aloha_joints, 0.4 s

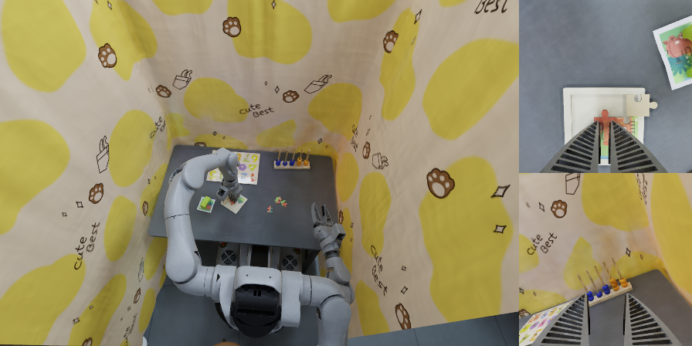R joints -141 -3 23 -153 44 -24 7, 426 -262 212, 97 16 -17, 7 -91 -41, 47. L joints -23 18 142 -72 47 -54 -5, 523 171 21, 0 -1 -100, 50 86 0, 11. Camera -159 3 1384, 54 2 -84, 8 -100 2
[-0.407, 0.315, 2.484, -1.253, 0.820, -0.951, -0.085, 0.09, -2.461, -0.053, 0.397, -2.677, 0.765, -0.414, 0.130, 0.39]

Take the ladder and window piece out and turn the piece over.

[-0.416, 0.315, 2.485, -1.249, 0.821, -0.966, -0.074, 0.27, -2.461, -0.053, 0.397, -2.677, 0.765, -0.414, 0.130, 0.39]
